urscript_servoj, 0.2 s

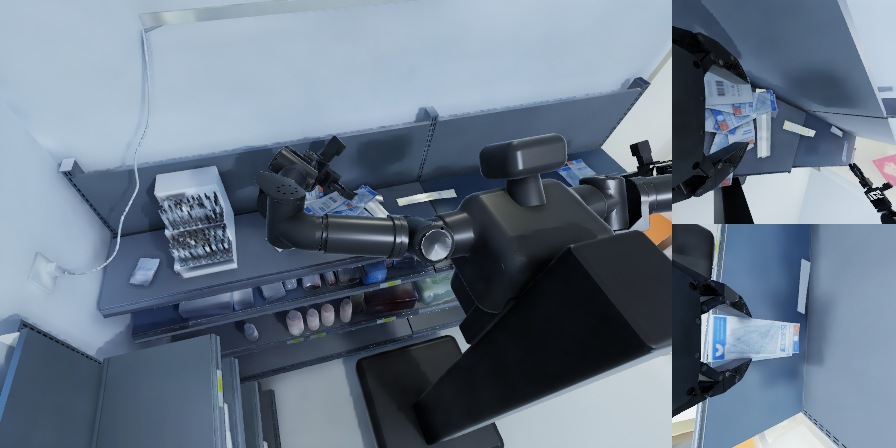R joints 131 -65 -87 -91 -85 -1 26, 293 -683 69, 63 3 -78, 6 -100 2, 76. L joints 38 105 24 -106 63 12 -47, 435 267 132, 15 -66 -73, -95 -30 7, 103. Camera -367 512 1027, 59 -14 -80, -23 -97 0
servoj([2.2902, -1.1422, -1.5219, -1.5884, -1.4890, -0.0224, 0.4607]) # right
rq_move(67) # right
servoj([0.6682, 1.8319, 0.4221, -1.8501, 1.1047, 0.2169, -0.8260]) # left
rq_move(1) # left

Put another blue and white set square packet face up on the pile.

rq_move(101) # right
servoj([0.4974, 1.7482, 0.2903, -1.8107, 0.9521, 0.2783, -0.8838]) # left
rq_move(0) # left
